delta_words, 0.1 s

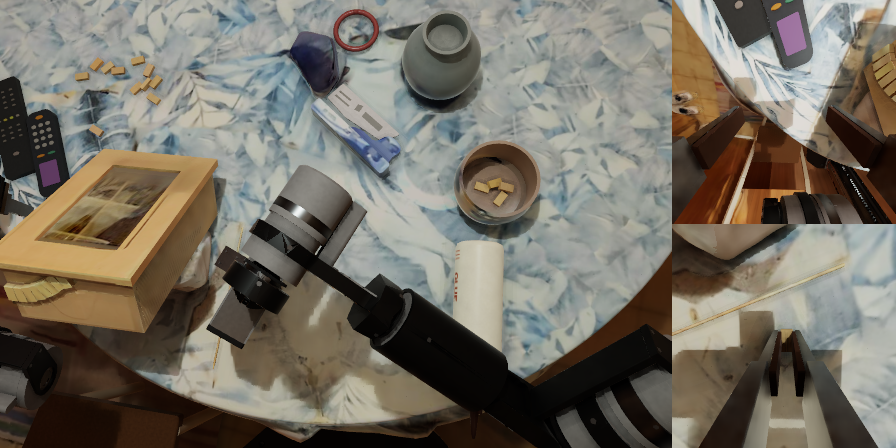R -168 727 71, -21 97 13, 50 0 87, 8. L -504 648 152, 1 100 -2, 100 -1 -6, 74. Camera 743, -9 98 19, 100 9 0

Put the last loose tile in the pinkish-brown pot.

R right 3 up 11 tipaway 0 close 8
